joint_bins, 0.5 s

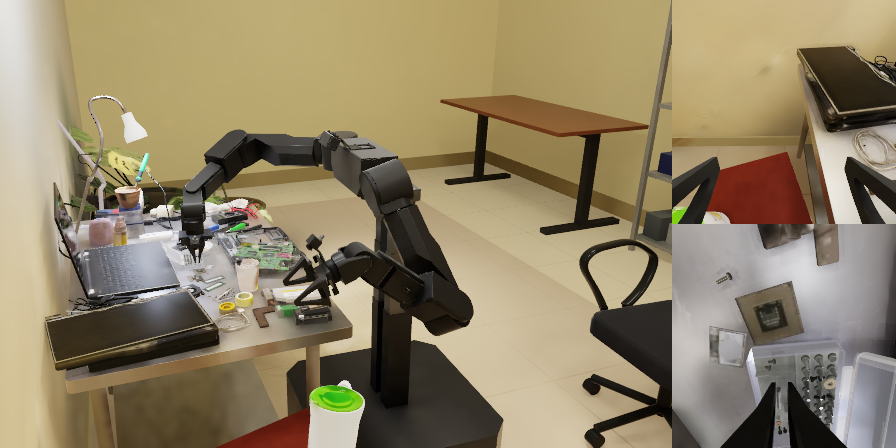R joints -86 38 109 -78 -72 39 61, 589 -215 20, 0 0 -100, 99 -12 0, 9. L joints -17 -32 41 131 51 -3 -60, 431 411 174, 93 -1 -37, 0 -100 3, 99. Torso joints 140. Base. Camera 743 1656 806, -30 -89 -34, -95 32 0

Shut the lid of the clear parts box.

112 115 128 164 96 183 143 148 128 128 128 128 128 128 128 253 128 128 128 128
